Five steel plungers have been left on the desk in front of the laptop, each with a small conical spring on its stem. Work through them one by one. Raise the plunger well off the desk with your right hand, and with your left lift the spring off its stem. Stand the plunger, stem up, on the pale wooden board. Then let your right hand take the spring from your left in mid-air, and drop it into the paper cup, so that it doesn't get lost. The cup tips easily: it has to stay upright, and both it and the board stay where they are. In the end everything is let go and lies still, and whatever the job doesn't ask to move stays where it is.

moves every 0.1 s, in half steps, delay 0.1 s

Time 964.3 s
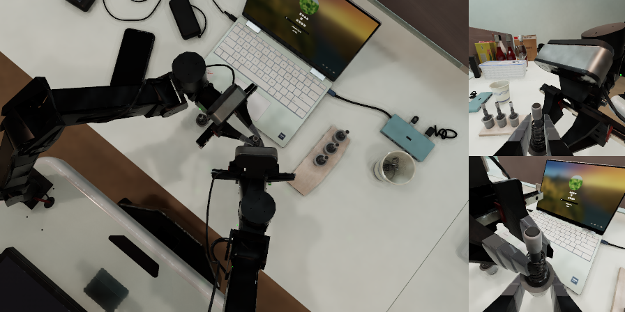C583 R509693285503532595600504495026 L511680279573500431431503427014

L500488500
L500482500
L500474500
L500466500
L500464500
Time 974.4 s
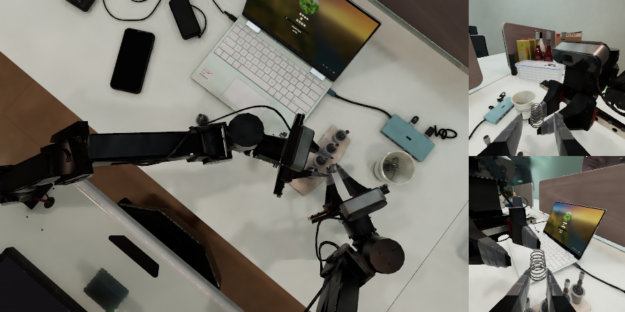C583 R549685270461499592592503539018 L544677267595502468468502405034

R573526507485518497490 L432482532501508494500
R574530508480522497490 L432490529502512496500
R574532508480522497490 L432494529500512497500
R574532508480522497490 L432494529500512497500
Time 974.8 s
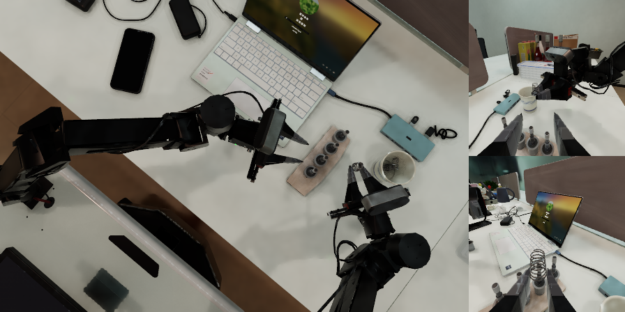C583 R563688272471508595596504529018 L532675274594501465465502406034

R573532507480520497490 L432496529502510496500
R575530506480522497490 L432500529502510499500
R569528505480520497490 L432502529502512499500
R566528505483518498490 L432502532502512496500
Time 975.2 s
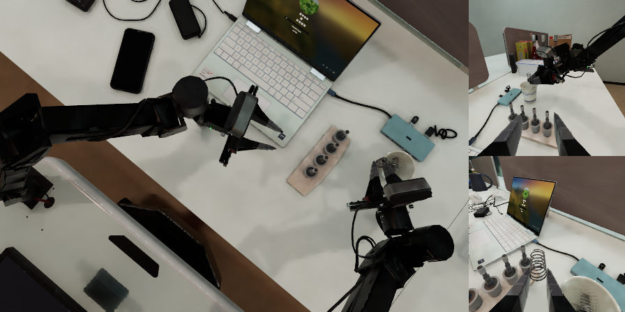C583 R577692273484519597599504515018 L519676281592501460460502408034

R559526505484516499490 L435504530502512496500
R547524502489510499490 L433502528502512499500
R534520502492506499490 L431502528502512499500
R527516499494504499490 L432502529502512499500
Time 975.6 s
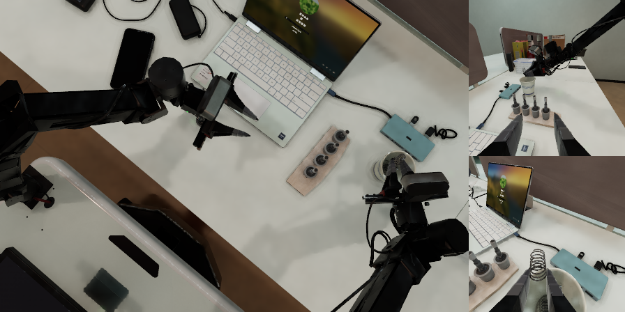C583 R587695274493527596600504506018 L507677287589501455455502411034

R517512499 L433506531502510499500
R508508497 L433506528502512499500
R502508499498500501530 L432506529502512499500
R502506499498500501530 L427508530502512499500
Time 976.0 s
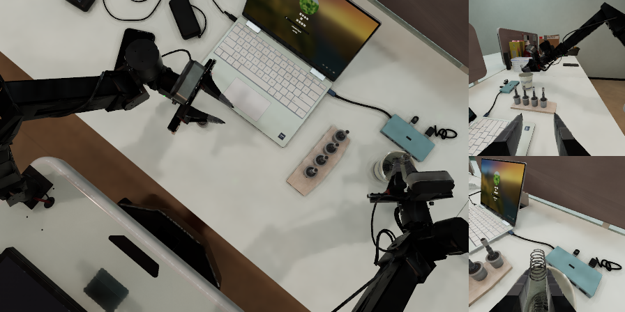C583 R590695275495528596600504505021 L494678294586500450450502414034

R502506499498500501522 L432508529502512499500
R483504501 L432506529502512499500
R467500503 L431506528502512499500
R458492504 L431508528500512500500
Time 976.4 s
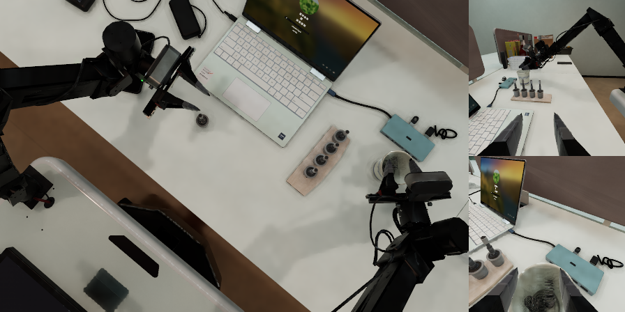C583 R588697274495529595600505504046 L482679301584500445445503417034

R444478513 L440508523500510500500
R431480512 L446508519500510500500
R430482513502502499500 L452508516500510500500
R430482513 L470506507498506501500
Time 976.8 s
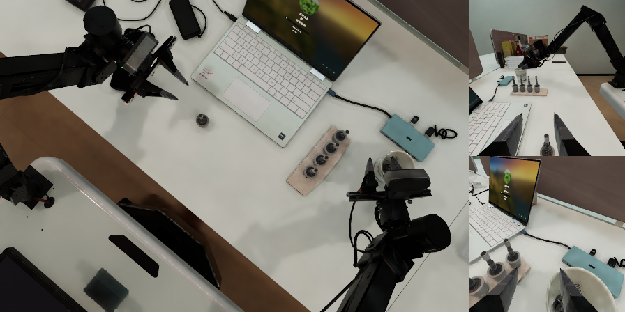C583 R577696276494530595600504505046 L471680306581500441441504419034

R430484511502504499500 L487504500
R432484509 L495502496
R431486512 L496502495
R433488511502504499500 L496502495
